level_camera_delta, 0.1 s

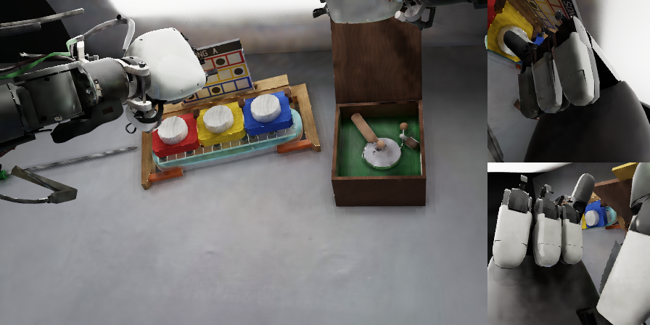R 61 496 655, 6 89 45, 99 1 -15, 42, tips 38 108 70, 42 40 77, 22 76 5, 36 77 -8, 48 76 -26. L -249 588 582, 1 100 -1, 71 0 71, 24, tips 37 -92 65, 37 -41 66, 23 -70 6, 37 -68 -8, 51 -65 -21. Camera 719, -18 77 61, 98 22 0

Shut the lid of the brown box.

R501512504499500499507t500499500i500501500l500500500 L497500501501500500506t500501500i500499500
